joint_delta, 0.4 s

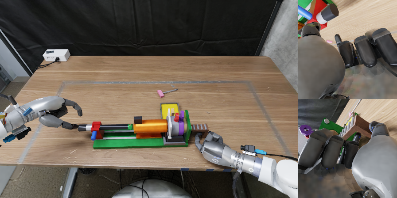R joints -84 -64 -19 -107 -146 -19 -24, 421 -206 38, 99 4 -14, 3 -100 -6, 28, tips -57 -146 227, -54 -181 226, -27 -140 130, -8 -146 121, 9 -152 116. L joints 84 37 -24 -114 23 -24 -32, 414 285 132, 1 -42 -91, 100 4 0, 39, tips -62 147 219, -62 197 219, -28 152 127, -8 158 118, 9 162 111. Camera 64 4 642, 67 3 -74, 2 -100 -2

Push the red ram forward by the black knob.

R426453531475504460507502t500499500i500501500 L500500500500500500500502i500500500m500500500r500500500
